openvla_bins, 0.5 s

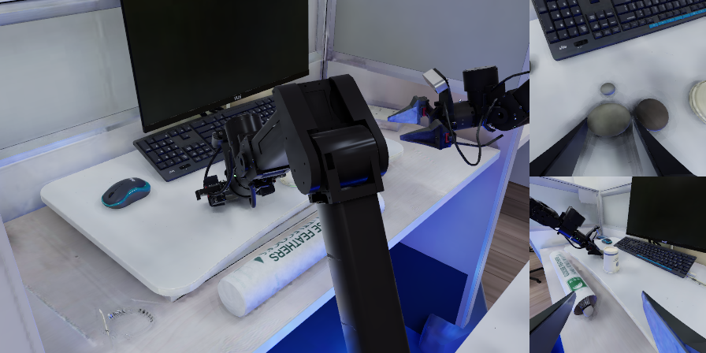R 275 -99 1007, -98 18 3, -6 -50 87, 87. L -62 34 966, -28 26 93, 92 -21 33, 58. Camera 516, 0 -87 -49

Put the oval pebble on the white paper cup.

128 128 128 128 128 128 255 128 128 128 127 129 128 149
